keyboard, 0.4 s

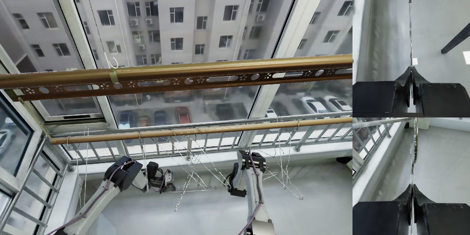R 466 1041 516, 92 22 32, 33 -2 -94, 2. L -19 1073 469, 91 41 -1, 1 -3 -100, 3. Camera 810, -1 71 70, 100 1 0

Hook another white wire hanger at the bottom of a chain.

R> x2 L> x3
